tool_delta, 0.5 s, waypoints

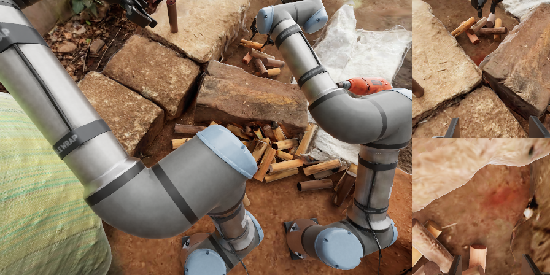R 289 764 694, -23 97 2, -84 -21 50, 60. L -124 469 497, 51 82 26, 44 0 -90, 67. Camera 924, 7 95 30, 100 -7 0

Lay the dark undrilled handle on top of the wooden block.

R460406536518519439501 L500500500500500500499
